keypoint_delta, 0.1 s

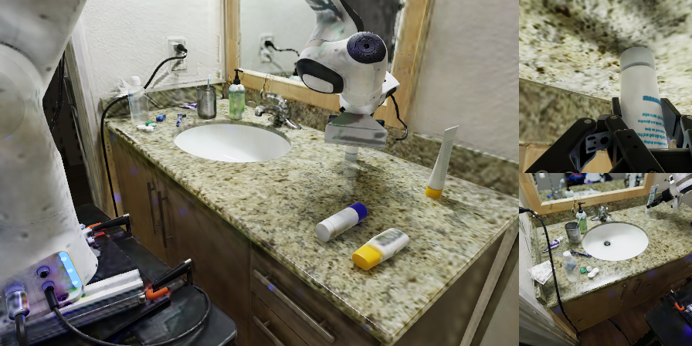R 264 311 877, 21 71 67, -95 -1 30, 41. Camera 373, 1 43 90, 100 -2 0

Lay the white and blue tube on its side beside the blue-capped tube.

R504498504460500512536500488
